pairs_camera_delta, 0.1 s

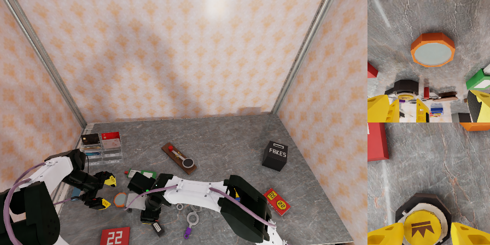R -140 348 712, -33 65 68, 1 -72 69, 43. L -293 286 724, 51 61 61, 2 -72 70, 71. Camera 800, -1 -69 -72

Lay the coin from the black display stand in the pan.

R: position x=+0 y=+5 z=+0 rotation rx=-0.4 ry=-0.2 rz=-0.5 grip=-1 | L: rotation rx=+0.1 ry=+0.0 rz=+0.0
